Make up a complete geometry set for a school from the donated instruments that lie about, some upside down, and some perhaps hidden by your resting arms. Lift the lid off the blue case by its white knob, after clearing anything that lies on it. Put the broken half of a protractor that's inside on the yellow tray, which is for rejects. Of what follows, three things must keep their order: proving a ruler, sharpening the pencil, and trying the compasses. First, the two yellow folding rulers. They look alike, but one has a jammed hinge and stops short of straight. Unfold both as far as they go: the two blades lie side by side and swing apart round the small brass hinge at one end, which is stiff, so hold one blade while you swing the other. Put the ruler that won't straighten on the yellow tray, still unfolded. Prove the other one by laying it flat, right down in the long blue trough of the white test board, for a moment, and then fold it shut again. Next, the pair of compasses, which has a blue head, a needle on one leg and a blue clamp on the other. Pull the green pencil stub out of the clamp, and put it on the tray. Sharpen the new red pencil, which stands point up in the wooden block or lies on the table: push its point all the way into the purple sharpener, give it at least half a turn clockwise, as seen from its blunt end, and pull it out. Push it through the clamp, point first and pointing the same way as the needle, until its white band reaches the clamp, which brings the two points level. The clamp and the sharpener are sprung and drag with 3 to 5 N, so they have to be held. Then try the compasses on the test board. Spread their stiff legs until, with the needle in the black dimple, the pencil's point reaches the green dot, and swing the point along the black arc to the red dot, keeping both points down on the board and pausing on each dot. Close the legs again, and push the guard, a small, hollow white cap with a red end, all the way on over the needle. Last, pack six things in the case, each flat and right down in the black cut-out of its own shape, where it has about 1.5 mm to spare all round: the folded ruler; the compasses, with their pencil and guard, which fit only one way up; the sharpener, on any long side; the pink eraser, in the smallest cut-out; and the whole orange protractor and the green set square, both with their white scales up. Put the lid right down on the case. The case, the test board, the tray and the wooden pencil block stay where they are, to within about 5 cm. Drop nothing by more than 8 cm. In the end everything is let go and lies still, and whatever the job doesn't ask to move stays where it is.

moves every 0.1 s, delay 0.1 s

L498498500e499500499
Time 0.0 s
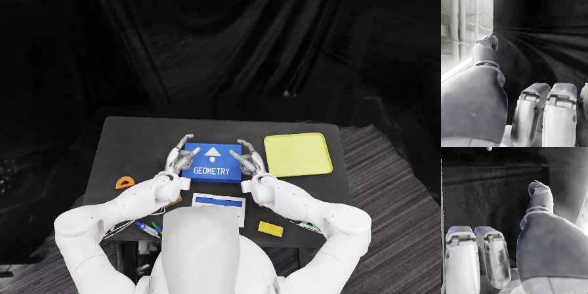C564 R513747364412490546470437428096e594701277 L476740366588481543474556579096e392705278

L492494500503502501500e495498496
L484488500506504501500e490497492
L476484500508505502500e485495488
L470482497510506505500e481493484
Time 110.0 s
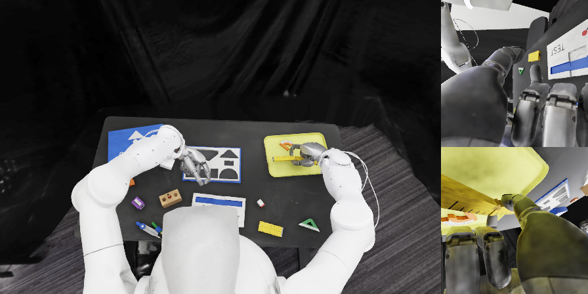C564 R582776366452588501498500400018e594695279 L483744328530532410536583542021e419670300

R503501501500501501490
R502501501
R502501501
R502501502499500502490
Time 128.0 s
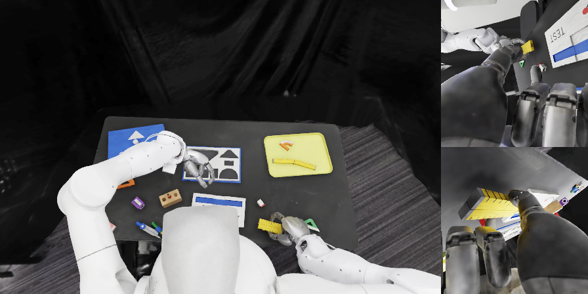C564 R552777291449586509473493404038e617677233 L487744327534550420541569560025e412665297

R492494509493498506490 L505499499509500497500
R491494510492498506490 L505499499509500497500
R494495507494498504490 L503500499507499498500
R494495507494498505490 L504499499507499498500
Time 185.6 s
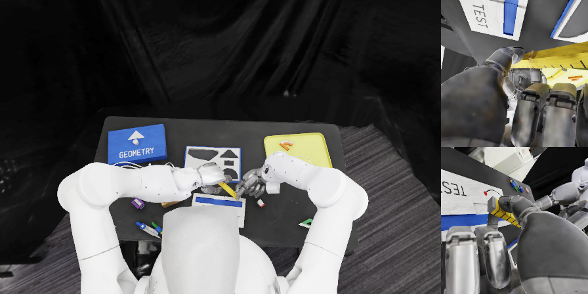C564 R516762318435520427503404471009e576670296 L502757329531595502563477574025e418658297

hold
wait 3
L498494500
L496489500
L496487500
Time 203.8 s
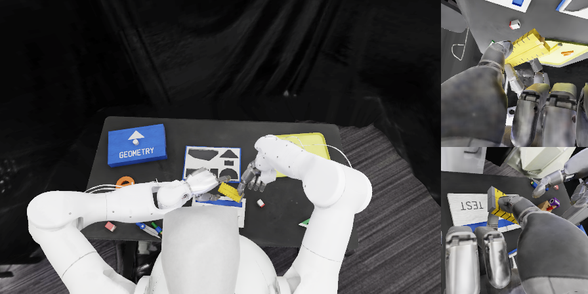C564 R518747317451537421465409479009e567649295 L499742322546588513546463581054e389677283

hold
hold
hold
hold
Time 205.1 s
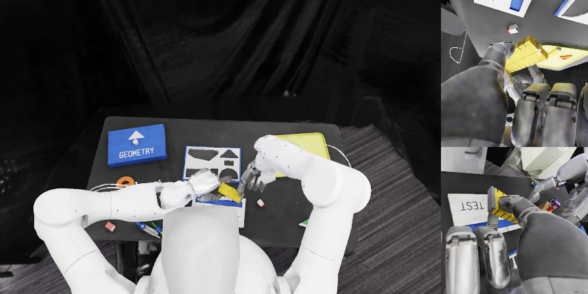C564 R518747317452537421465409479009e566649295 L500746322544589514547464581051e391678285

L502503501
L502503501
L501503500
L501503500500500501500
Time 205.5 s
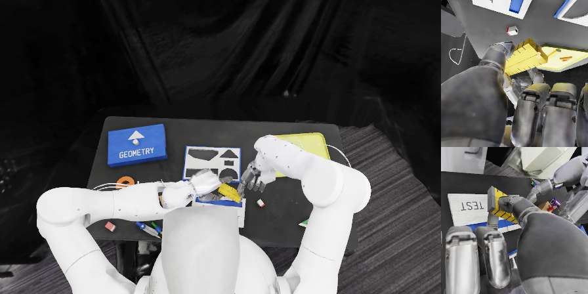C564 R518747317452537421465409479009e566649295 L501747323543589514547465581051e392678286

L502503500
L502503500
hold
L501501500500500500493
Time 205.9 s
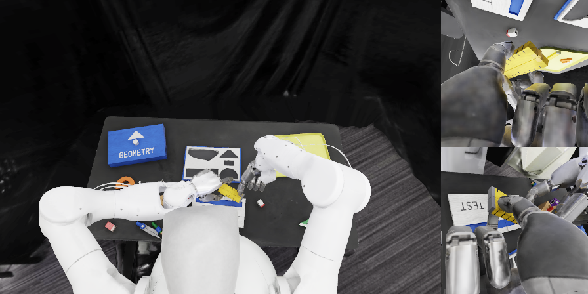C564 R518747317452537421465409479009e566649295 L502748323542590514547465581051e393679287

L502501500500500500493
L503502500
L503502500
L501500500500500500487
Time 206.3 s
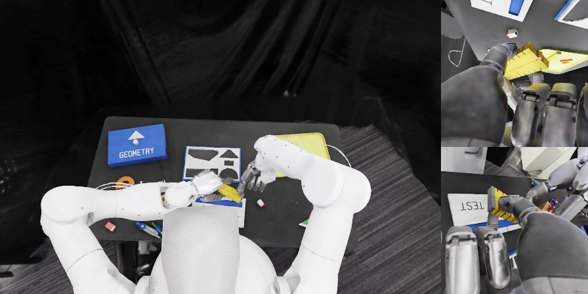C564 R518747317452537421465409479009e566649295 L502749323542590514547466581043e394679288

L500500500500500500487
L500500500500500500494
L500500500500500500494
L500500500500500500494
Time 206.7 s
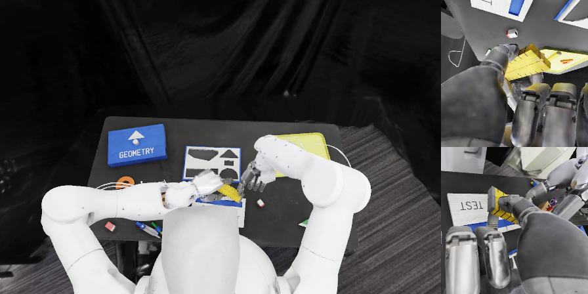C564 R518747317451537421465409479009e566649295 L503749323542590514548466581038e394679288

L500500500500500500504
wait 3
R500500500500500500516
R500500500500500500516
R500500500500500500511
hold
hold
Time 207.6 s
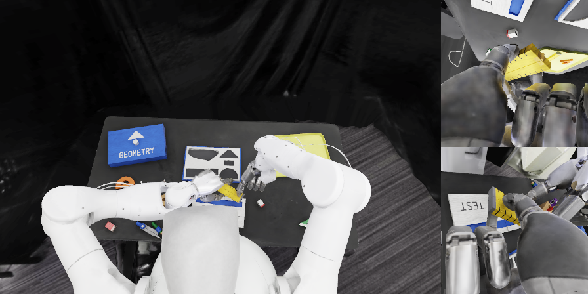C564 R518747316452537421465409479020e566649295 L503749323542590514548466581038e394679288

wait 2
R503498504
R505496508
R505496508e485495503
R505497507e481493504
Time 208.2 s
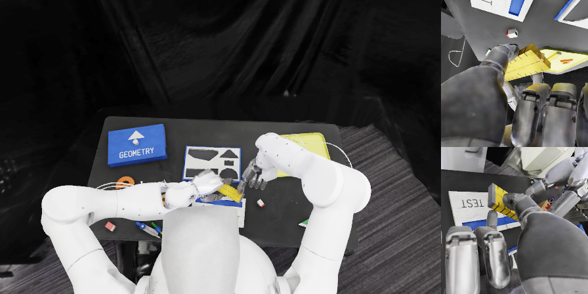C564 R520746319451537421465409479020e566648295 L503749323542590514548466581038e394679288

R503497506
R503497505
R503497505
R503498505e485497503
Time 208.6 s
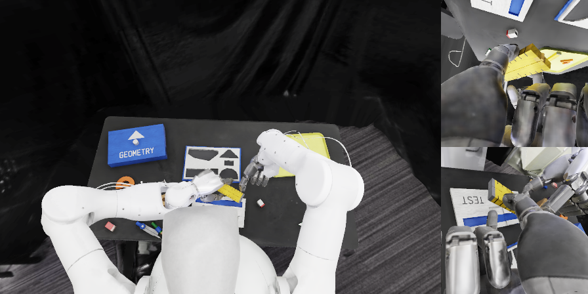C564 R521744321452537421465409478020e561647296 L503749323542590514548466581038e394679288

R503498504e483497503
R502497504
R502498504
R502499503
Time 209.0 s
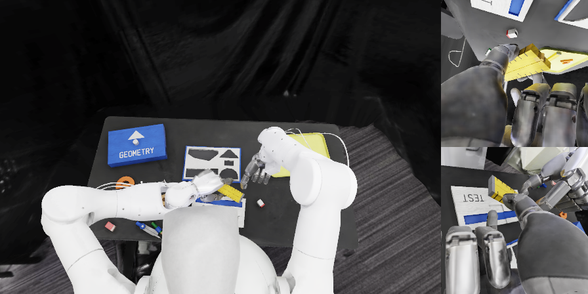C564 R522744323452537421465409478020e558646296 L503749323542590514548466581038e394679288

R502499502
R501499502
R501499502e494500501
R502499502e494500501
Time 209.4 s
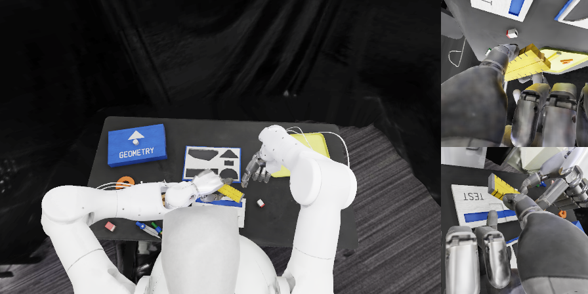C564 R523743324452537421465409479020e557646296 L503749323542590514548466581038e394679288

R501498503
R501498503 Le498505498
R502499502 Le498505498
R502499502
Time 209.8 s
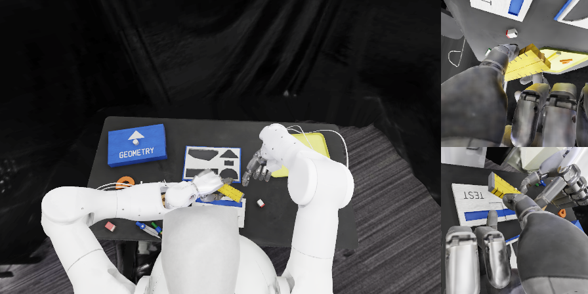C564 R524743326452537421465409478020e556646296 L503749323542590514547466581038e394680287

R502499502
R501499502
R501499503
R501499502
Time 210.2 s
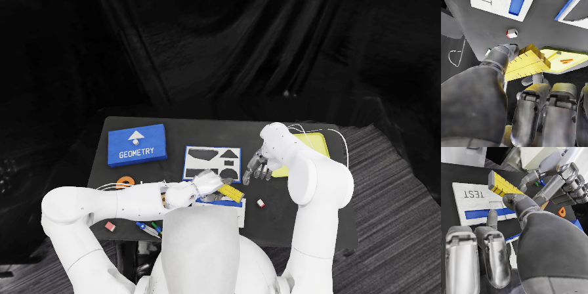C564 R524742327452537421465409478020e556647297 L503749323542590514547466581038e394680287

hold
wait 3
L494508508497497502500e501500501
L476529528492489507500e505499503
L454548547488481513500e508497506
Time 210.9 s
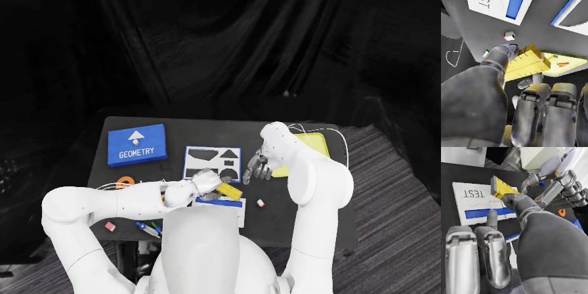C564 R525742327452537421465409479020e556647297 L499753326538592512544471585038e394680288

L438553556486476515500e511496507
L432546555486475514500e511496507
L440532545490479511500e509497506
L463516527495487506500e506498504
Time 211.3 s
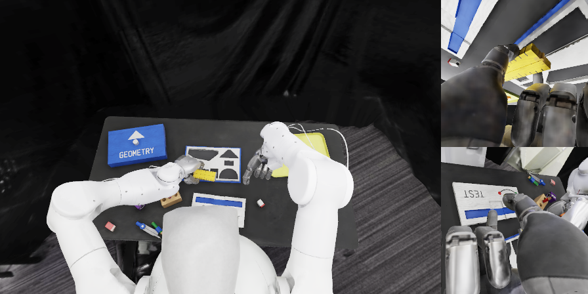C564 R525742327452537421465409479021e556647297 L472773348516599501515496599038e398679291

L487505510498495502500e502499501
L498501502
hold
hold
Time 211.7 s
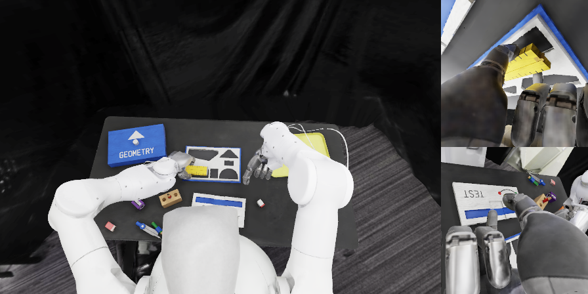C564 R525742327452537421465409479021e556648297 L465776353513599499507500600038e399679291

hold
R496504503501499501500e499504502
R484514513506499503500e499513505
R469526525513499507500e499523508
R456533535519499511500e499533510
R446535542524501514500e499540510
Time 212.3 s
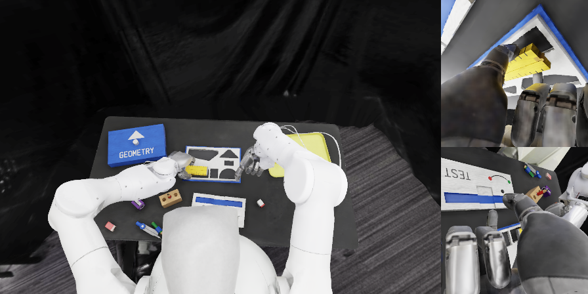C564 R514750335449544426473410465021e556655299 L465776353513599499507500600038e399679291

R442531547527502518500e499546508
R444524549529504520500e499550505
R451516549530506520500e499549501
R464509546529507519500e498547497
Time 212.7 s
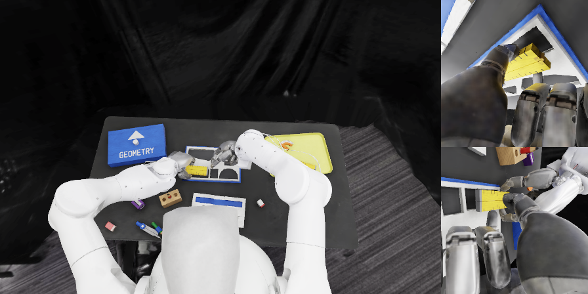C564 R489762356432554450494428430021e555675302 L465776353513599499507500600038e399679291

R478506539526508516500e499543495
R489505530522507512500e499536493
R497503521517506508500e499526494
R500502511510504504500e500514496
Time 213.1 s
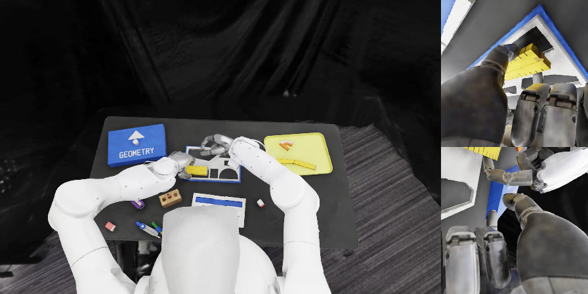C564 R480764372416549478499458409021e554692300 L465776353513599499507500600038e399679291

R501501504503501502500e500505498
hold
hold
hold
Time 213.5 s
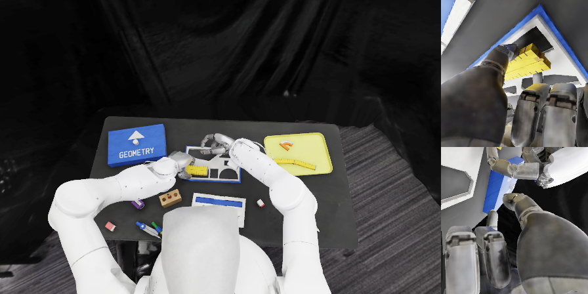C564 R480764374414548482498463407021e554695299 L465776353513599499507500600038e399679291

hold
L500502499
L501504499501499499500
L501504499
L500504499502500500500
